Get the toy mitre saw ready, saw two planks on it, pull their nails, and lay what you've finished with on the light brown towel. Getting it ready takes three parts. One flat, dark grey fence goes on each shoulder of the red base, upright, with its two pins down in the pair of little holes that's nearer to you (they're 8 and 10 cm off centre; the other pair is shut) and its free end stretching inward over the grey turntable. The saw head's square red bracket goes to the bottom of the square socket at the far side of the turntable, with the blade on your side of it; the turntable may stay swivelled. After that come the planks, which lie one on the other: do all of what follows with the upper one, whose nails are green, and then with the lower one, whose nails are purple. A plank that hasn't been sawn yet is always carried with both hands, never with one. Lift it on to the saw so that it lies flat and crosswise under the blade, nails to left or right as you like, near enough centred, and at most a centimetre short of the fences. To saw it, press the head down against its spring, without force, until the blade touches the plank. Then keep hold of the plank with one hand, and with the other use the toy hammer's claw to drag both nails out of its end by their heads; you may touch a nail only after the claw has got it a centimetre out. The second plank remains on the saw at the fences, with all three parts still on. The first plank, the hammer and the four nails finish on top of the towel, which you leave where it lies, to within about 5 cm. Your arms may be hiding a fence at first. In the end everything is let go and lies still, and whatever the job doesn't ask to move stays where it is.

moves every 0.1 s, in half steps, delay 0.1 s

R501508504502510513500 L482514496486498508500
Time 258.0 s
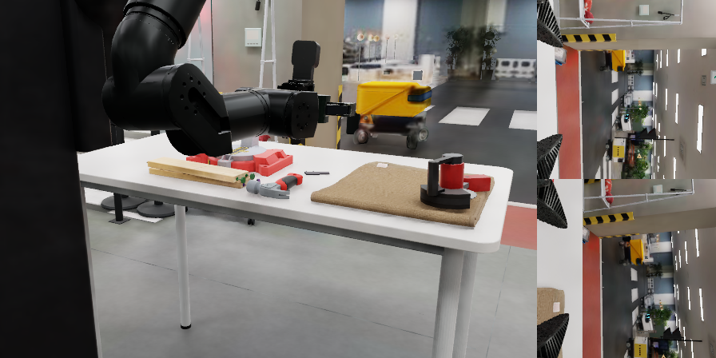C516 R533534536537509593593503463094e461515405 L444532601553498585585499447094e354525479

R502514509505518526500 L464528495472498516500
R496516515508520534500e505506506 L452524493469498518493e440480517
R498514517508520531500e512508506 L451522494469496518493e441482531
R495516516507520530500 L454522492470498520492
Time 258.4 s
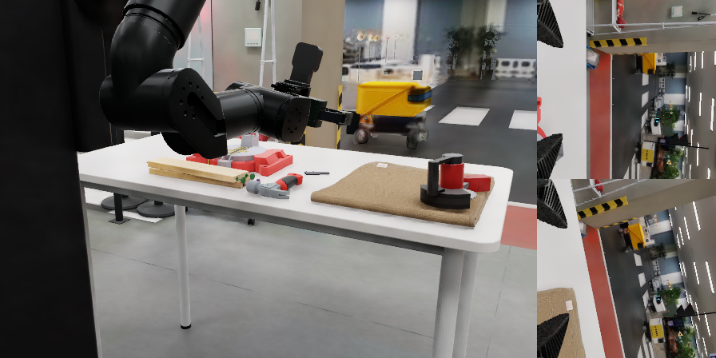C516 R534537537547513588585521452094e460516406 L437539600550521584586498449092e349523480

R495518516507520532500 L454520492470498520494
R495518516508520534495e511512514 L452518496470496520495
R498514517508520531495e518514514 L453516500472496519500
R496516518507520530494 L452516503473496518500e520518557
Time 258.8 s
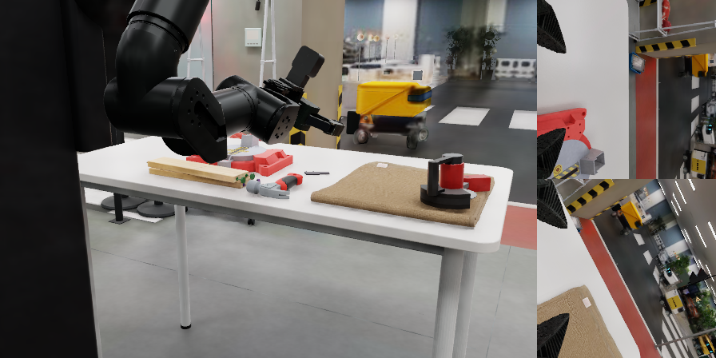C516 R534541539556521580569542441092e461518409 L428546597544548576587498450084e347523486

R498516517506520531500 L451518504472496519500e530522570
R498516517507520532500e516516525 L449518505470496520500
R498514517508520531500e522516523 L450516507470494517500
R498516517508520531500 L453516507472494516500e492490606
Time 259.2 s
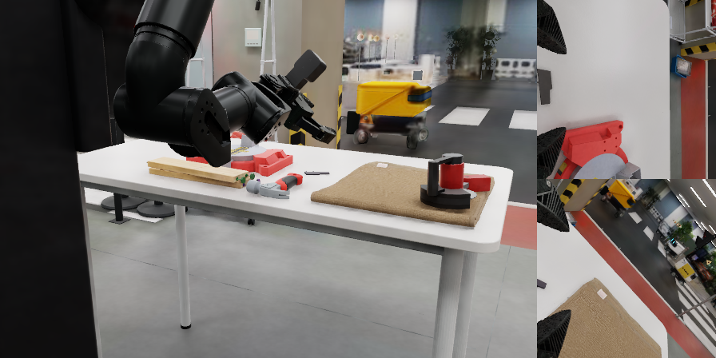C516 R534545542562531572547558434088e463521414 L420552594535570563588499452083e354527499

R498516517508520531500 L440528507468494521500e448466614
R500516517508522531500e521518534 L452522506475496516500e445464583
R499516518508522531500e528518534 L468514507486496511500e452468553
R497514520507520530500 L483508508496498505500
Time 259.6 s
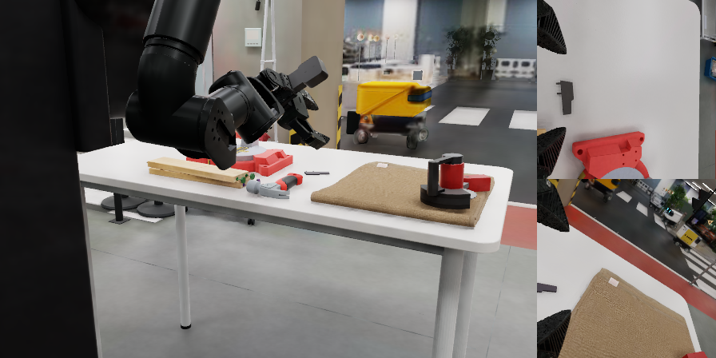C516 R535549544564543564521570432088e465524421 L413555594527581552589500454083e349524513

R496514518506520531500 L502504496
R498514517507520532500e524514539 Le467480510
R499514518508520531500e530514540 Le457472512
R500514517507520530495 L496502498
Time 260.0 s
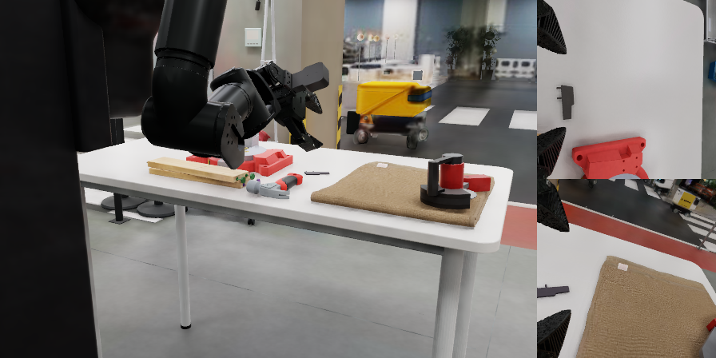C516 R534553547562555556494575434088e468527428 L412555595526582551589500455083e344521516

R499516518508522531495 L500502497
R500516517508522531495e528510544 Le468476511
R499516518508520531500e533508545 Le461470514
R500512517507520530500 L499504496
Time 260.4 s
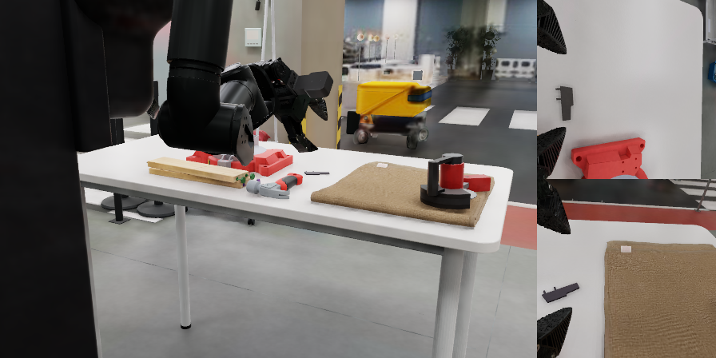C516 R534557549556566550467573441083e472529437 L412555596526582552589500455083e339517518

R500514517506522531500 L502504493
R500516517507522532500e530502547
R500514517508522531500e535500544 Le480482507
R502512516507522530500 Le477480510
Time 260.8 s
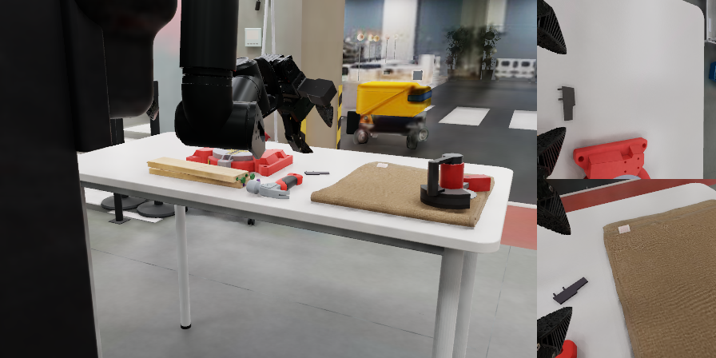C516 R534561552547576545442565451083e477530446 L412556595526582551589500455083e336515519

R500514517507522530500
R500516517508522531500e528496541 L502502496
R502516516507522532500e534494539
R504514515506522531500
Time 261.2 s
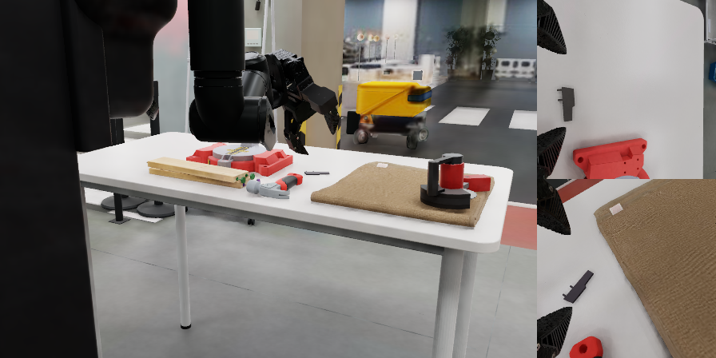C516 R533565555536583542421551465083e481529455 L412556595526582551589500455083e334513520

R504512515507522530500
R502516513508522531500e525492534
R504516515507522532500e531490532 Le491492504
R508514514506522531500 Le491492504
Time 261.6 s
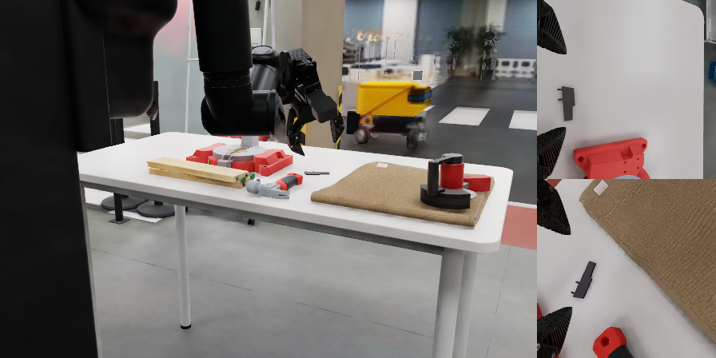C516 R532569557522588542407532480083e486528462 L412556595526582551589500454083e334513520

R506512515506522531500
R502516513507524532500
R502514513507522530500
R504508509505514516500
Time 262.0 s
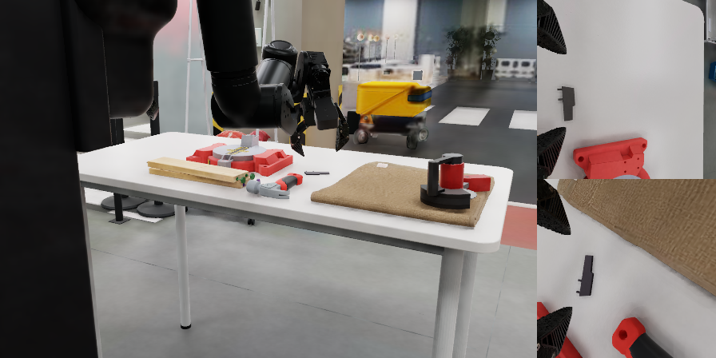C516 R532572560508590544401511496083e489526468 L412556595526582551589500454083e333512520

R505506504502508509500
R500510503502506509500e523496498
R502514503502506506500e524498495
R508512501501504504500
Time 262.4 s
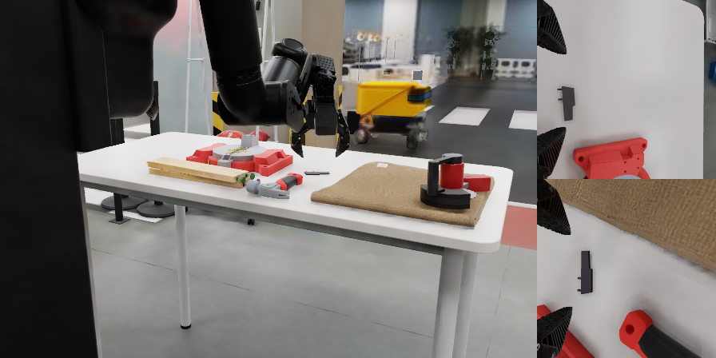C516 R532575561503589545400502503083e492525469 L412556595526582551589500454083e333512520

R502510503502504506500
R504504502
Re507500500
Re510500497
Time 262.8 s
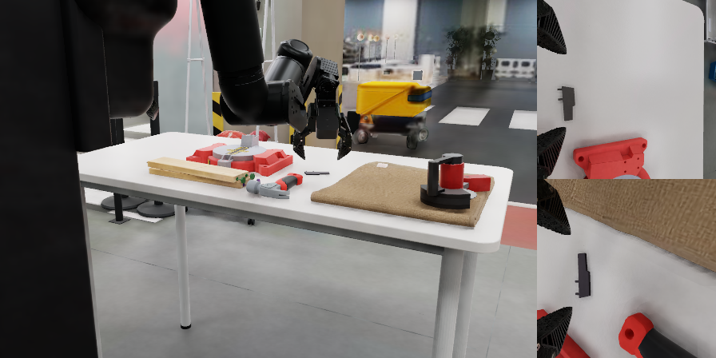C516 R533576561502589546400499505083e493525469 L412556595526582551589500454083e333512520

R504498499
hold
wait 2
R494514509499498498500
R490528517
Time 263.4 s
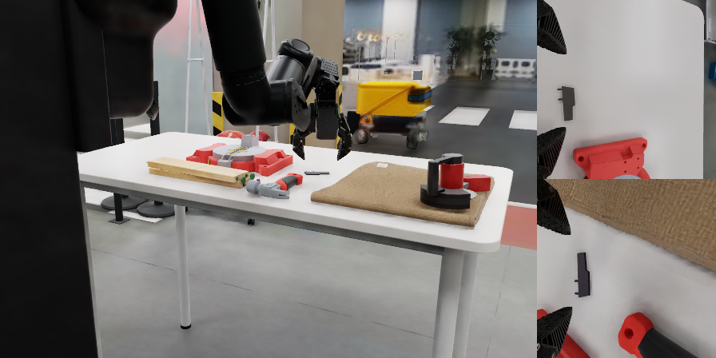C516 R533577562502589545400500505083e494525469 L412556595526582551589500454083e333512520

R486534521
R492532516e504498505
R497526512e513498500
R505522506
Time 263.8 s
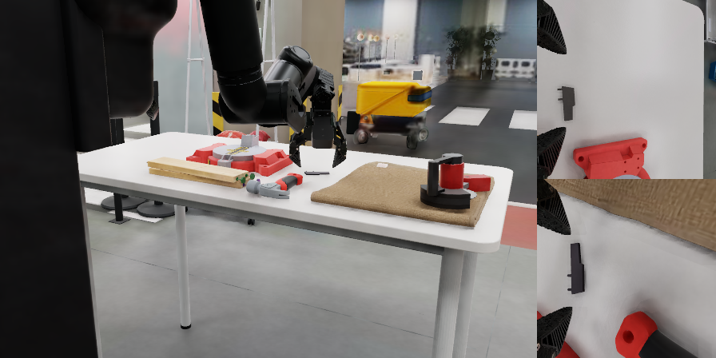C516 R531583565502589546400500504083e492524470 L412556595526582551589500454083e333512520

R502516506
R499512506
R498506504501498502493e513498498
R497502502501498502493e514498495
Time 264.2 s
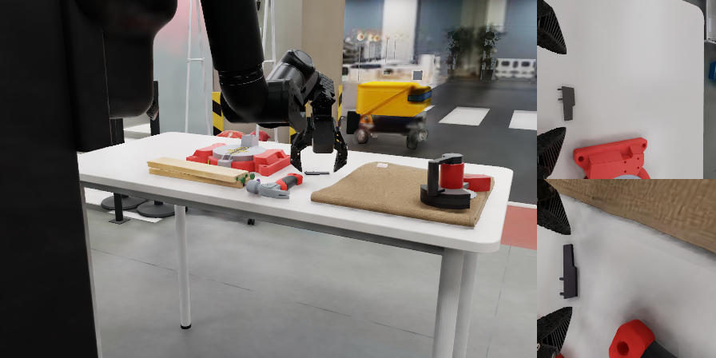C516 R531586566501589545400500503082e493524471 L412556595526582551589500454083e333512520

R506498498499500498486
R501498502499500498486
R501500502500500500486
R502502499500500500486
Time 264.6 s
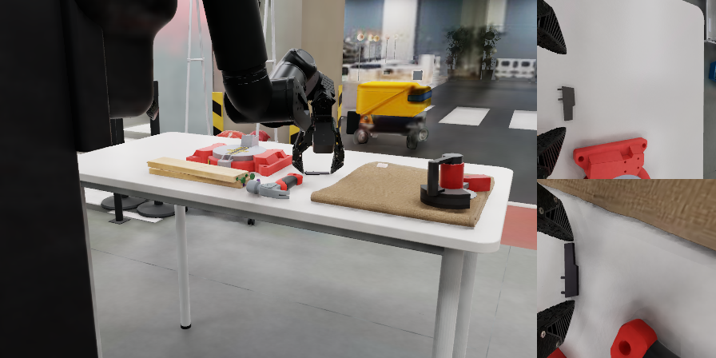C516 R531585567502589545400500503069e494524470 L412556595526582551589500454083e333512520

R499504496500500500486
R498504497498500501486
R498504497498500501493
R499506496498500501493
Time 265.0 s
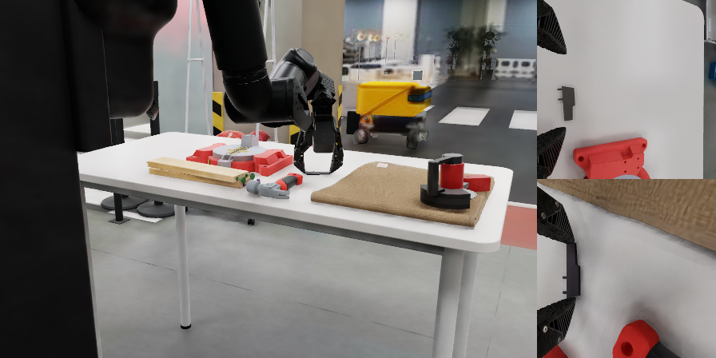C516 R531585567502589546400500503065e495524470 L412556595526582551589500454083e333512520

R499490496500500500493
R499474496
R499464498
R500462503
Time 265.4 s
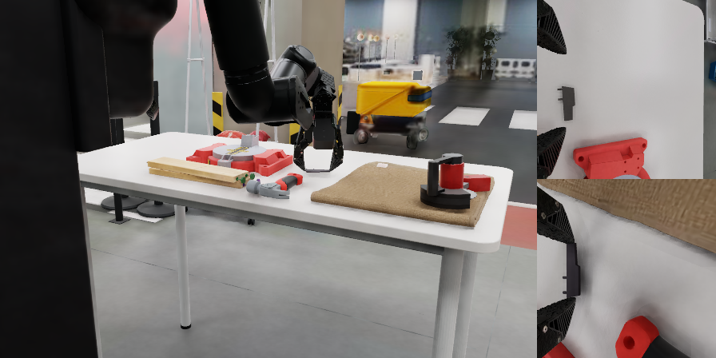C516 R531582566501589545400500503065e496524470 L412556595526582551589500454083e333512520

R500476503e521494502
R500490503e516496501
hold
hold
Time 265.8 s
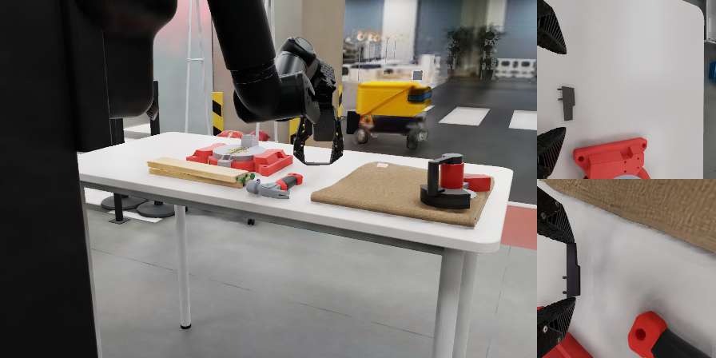C516 R531579566502589545400500503065e499523470 L412556595526582551589500454083e333512521

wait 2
R500478500498496497490 L504512502486498505500
R498456501497494492490 L510522503474498512500
R494456509497484482490 L510526513470498517500
R488474511495474476490 L511526514470498517500e523456598
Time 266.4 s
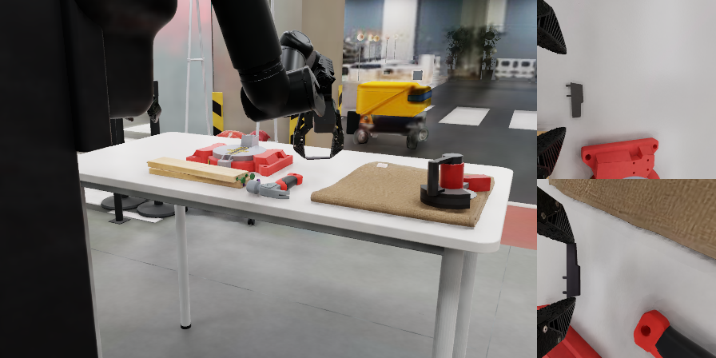C516 R531573566504590544400504500065e503522471 L413559594521589540589499455083e336510529

R485484506492470473490 L511526514469496516500e527450592
R486484508494470472490 L506526515470496517500
R484484509492470473490e516494501 L511526512470498517500
R484484509492472473490e512494503 L513524510469498516500e559466569
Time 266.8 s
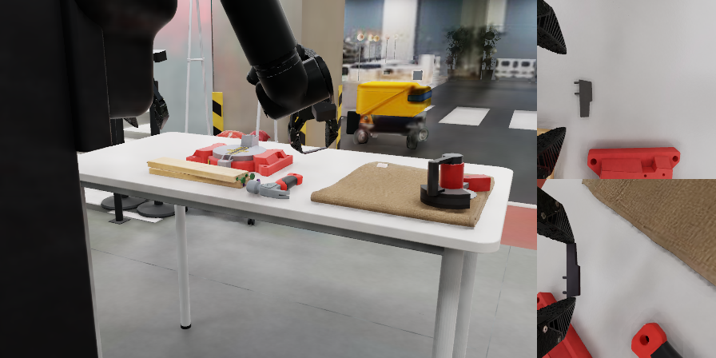C516 R529569568512590542405522480065e509519470 L415564595510598519590499457083e343503546

R482490509494472475490 L514524512469498516500e560460567
R483490508492470473490 L506524515470496517500
R483488508492470473490 L511524512470498517500
R483488510492470473490 L510526513470498517500
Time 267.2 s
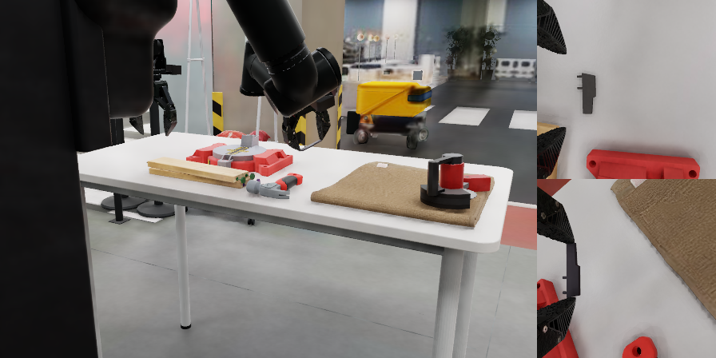C516 R526567569521589540416538461065e512517471 L418570595500600496591498459083e357497558

R481492512492472473490e502498503 L508526514475498516500
R481494512492472473490e497500502 L504526512476496515500
R474502509491472474490 L502532509486496511500e595466524
R476500508492472473490 L500536507494496505500e566470515
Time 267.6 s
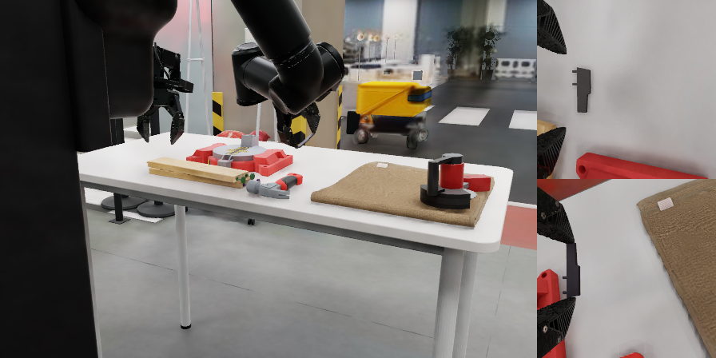C516 R523565572530586541434550444065e514516472 L420576596492597477592499460083e377491565

R480498510492472473490 L490520510
R477500510491472474490 L498504504
R478500511492472473490 L502498503
R478502511492472473490 L501498502
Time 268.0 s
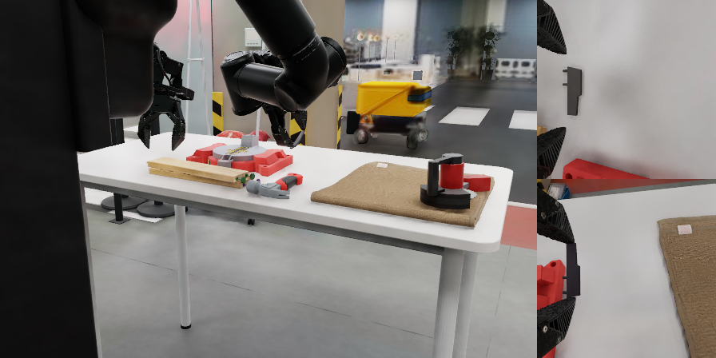C516 R519564574538581544457558431065e516514473 L419580597490597476592500461083e384488567

R478504511491472472490 Le493484508
R480502513491472472490 Le493482508
R478502511491472474490 L490498507
R480502510492472473490 L497498502
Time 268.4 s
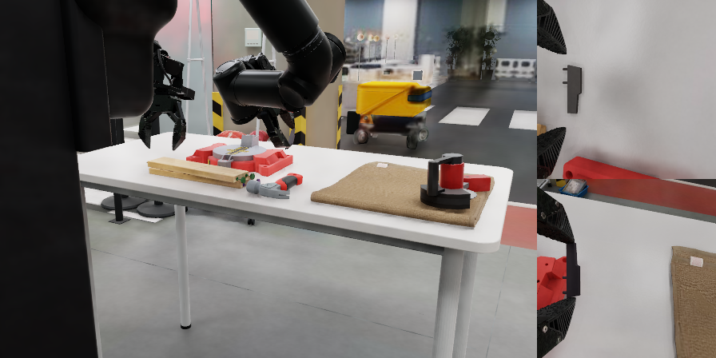C516 R514564577544576548483560422065e517513475 L420579597490596476592499461083e383486568

R478502511491472472490
R478504511491472472490
R480500513492472473490
R481500512492472473490 Le498486507
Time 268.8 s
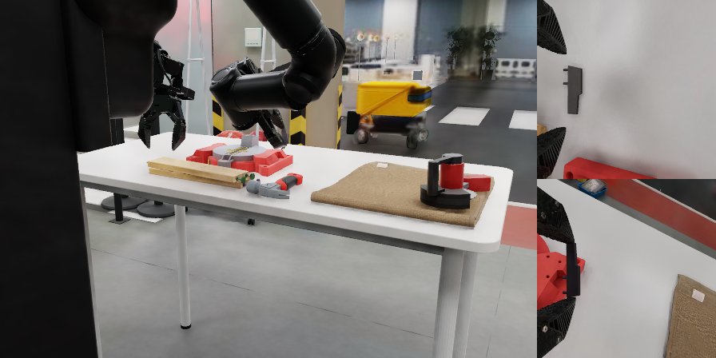C516 R510564579548570554510556418065e519511477 L420579597490596476592500461083e383486568

R481500512492472473490 Le498486507
R481500512492472473490 L494500505
R484500512494474472490
R486500511494474472490
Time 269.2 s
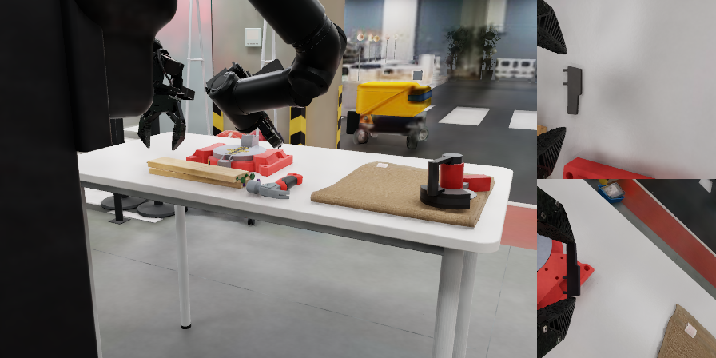C516 R506564582549563560536548420065e521508478 L420579597490597476592500461083e383484569

R484502509491472472490
R487500510491472472490
R487498510494472472490e510492497
R486498508494472472490e511494494
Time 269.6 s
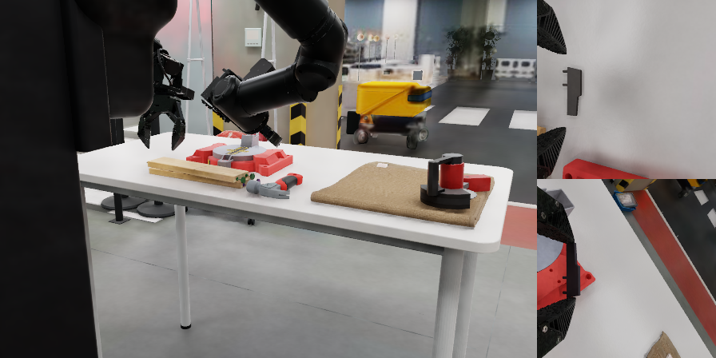C516 R503563584549557567560534427065e523505480 L419579597490597476592500461083e383484569

R486502505492474473490
R486500508492472473490 Le498488504
R487498510492472473490 Le499486506
R490498507492472473490 L495498504
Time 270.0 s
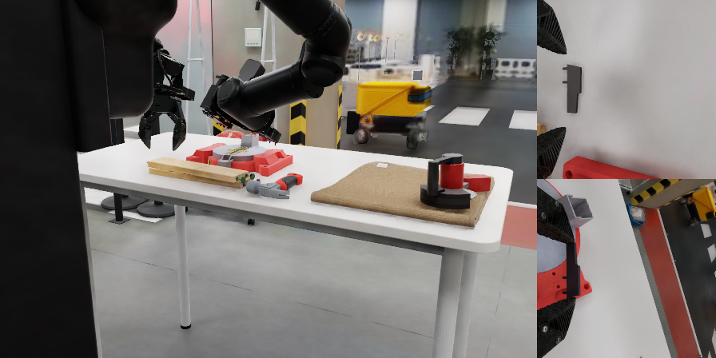C516 R500564585545551573578517440065e525503480 L420579597491597476592499461083e383484569

R489500508494474475490 L496500501
R490504507495476476490
R494510505496486485490e500502497
R501516502498496494490e495512494
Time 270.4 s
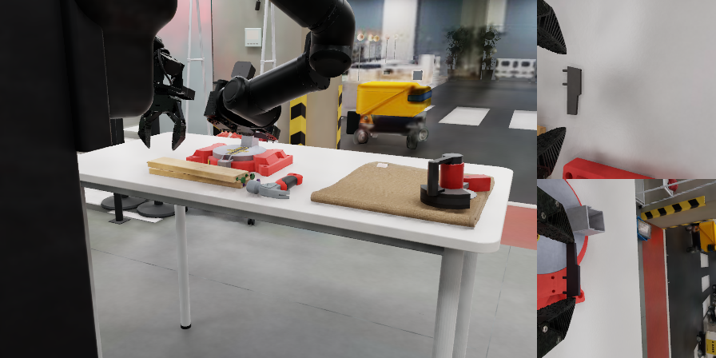C516 R497564587540547579589502454065e528500481 L420579597490597476592500461083e383483569

R502518499
R499516498
R496514501502498499490
R496514501
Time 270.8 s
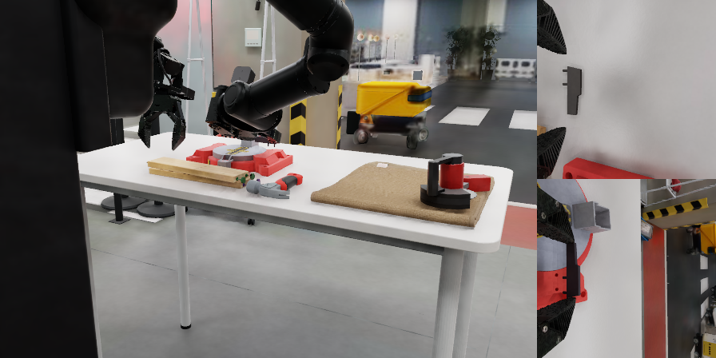C516 R498567587540547579589500455065e527501481 L420579597490597476592500461083e383482569

R497510500 Le501490504
R497504500 Le501490504
L496498505
hold
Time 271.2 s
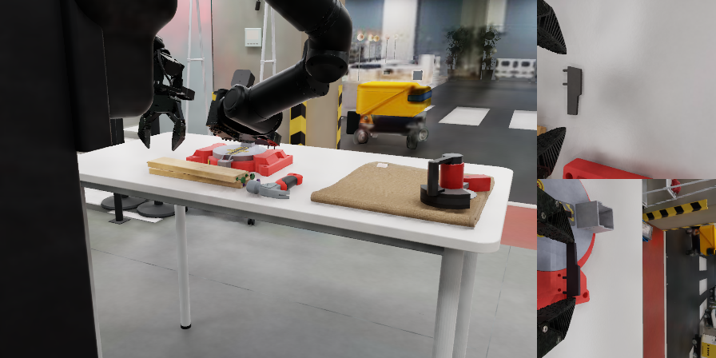C516 R498568587540547579589500455065e526502480 L420580597490597476592500461083e383481570

hold
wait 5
R497502500
R496504498
R496506498
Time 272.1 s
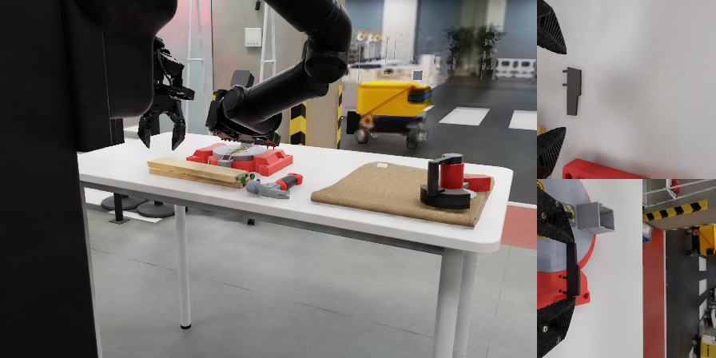C516 R497569587540546579589500455065e526502480 L419579597490597476592500461083e383481570

R499506498
R500506500
R500508500
R500508500
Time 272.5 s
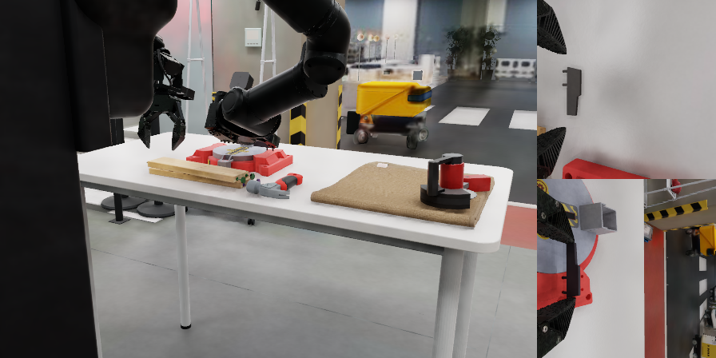C516 R497570587540546579589500455065e525503480 L419579597490597476592500461083e383481570

R500508500
R500506500
R502508499
R500510497
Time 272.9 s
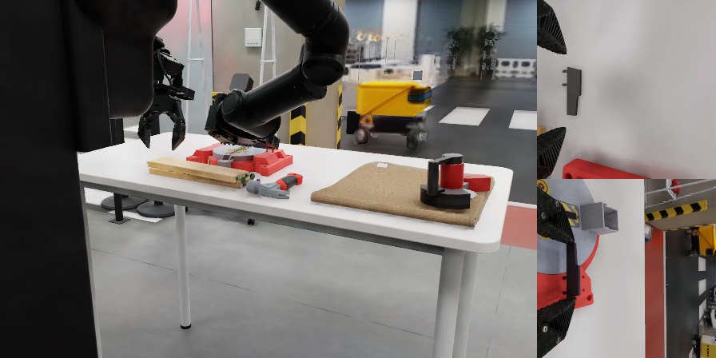C516 R497571587540546579589500455065e525503480 L419579597490597476592500461083e383481570

R500510497
R499506498
hold
hold
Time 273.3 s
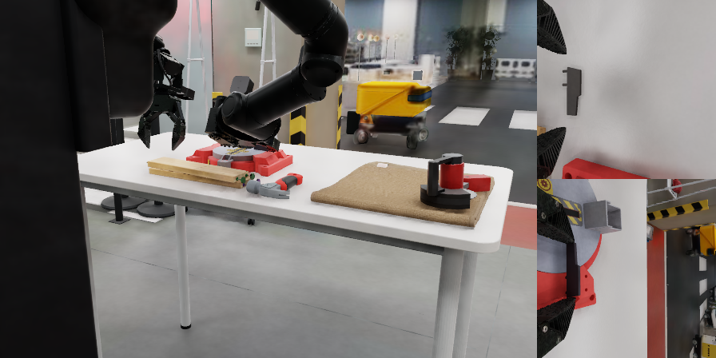C516 R497572587540546579589500455065e524504480 L419579597490597476592500461083e383481570

hold
L499510496
L500522493
L499530488
L497532490
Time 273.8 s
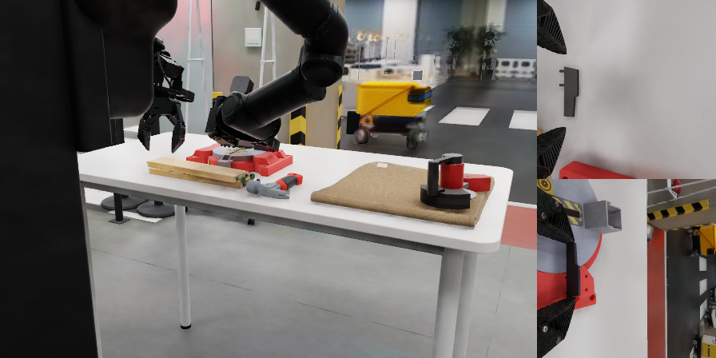C516 R497572587540546579589500455065e524504480 L419582597490597476592500461083e383482570

L497524492
L499516496
L500508497500500500493
L500504497500500500493
